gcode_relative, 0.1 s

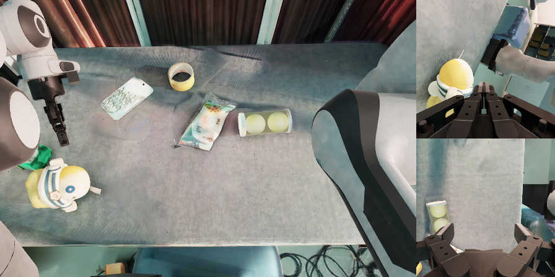R 331 -256 326, 1 0 -100, -100 -1 -1, 85. L 395 379 186, -80 -23 -56, -43 -43 79, 1. Camera 110 -21 871, 40 4 -92, 4 -100 -2

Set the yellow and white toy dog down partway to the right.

T2 G91 G1 X1.2 Y1.8 Z-2.6 A-0.1 B-0.8 C-0.2 S41.4
